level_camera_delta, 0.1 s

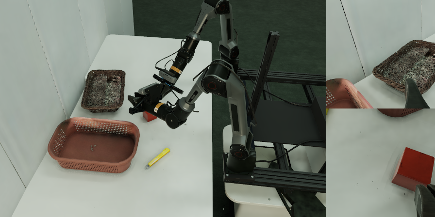R -7 872 1002, -51 69 -52, -78 -11 61, 4. L -111 758 873, -74 13 66, 68 15 72, 30. Camera 968, 1 69 73, 100 -1 0

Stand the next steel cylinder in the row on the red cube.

R483499493489494506498 L535521519500501489501
